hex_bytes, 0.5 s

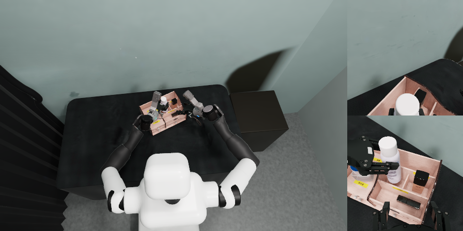R 47 1172 687, -60 61 51, 65 0 76, 71. L -68 1174 731, 38 43 82, 90 1 -43, 44. Camera 1369, 0 88 47, 100 0 0

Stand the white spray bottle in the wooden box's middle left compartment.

8008008008008008000006DE804885800800800FFF
